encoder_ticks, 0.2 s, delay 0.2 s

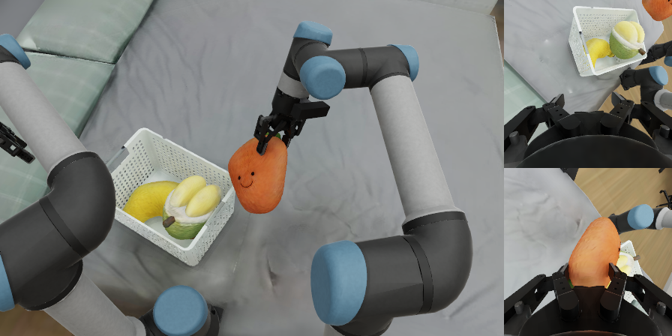R joints -158 -73 67 -63 -72 149, 400 142 358, -45 15 -88, -66 61 44, 64. L joints -123 -72 67 -62 -105 90, 224 724 345, 0 -46 -89, -50 -77 40, 85. Camera -150 36 1180, 50 14 -86, 28 -96 0
253,1220,2814,1336,1227,3749,64,645,1227,2816,1342,858,3069,85

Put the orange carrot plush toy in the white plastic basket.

430,1392,2513,1309,1228,3973,25,645,1227,2816,1342,858,3069,85
